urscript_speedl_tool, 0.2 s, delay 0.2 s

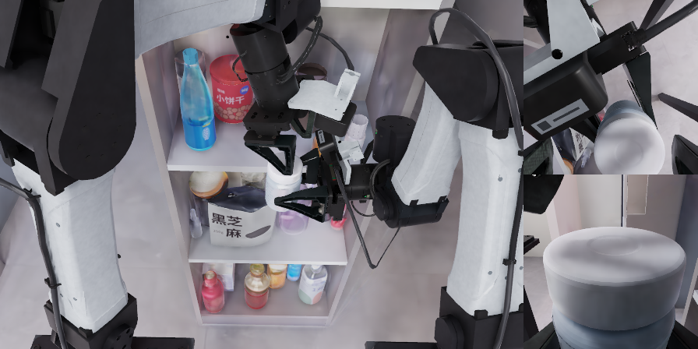R 43 512 410, -100 4 -7, -7 2 100, 51. L 59 431 418, 33 94 -12, -40 3 -91, 76. Camera 283, 2 76 65, 100 -2 0

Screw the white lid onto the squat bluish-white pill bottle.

speedl(in_tool([-0.004, 0.004, -0.002, 0.00, 0.00, 0.00]), a=5) # right
rq_move(167) # right
speedl(in_tool([-0.006, -0.018, 0.005, 0.57, -0.03, -1.65]), a=5) # left
rq_move(54) # left
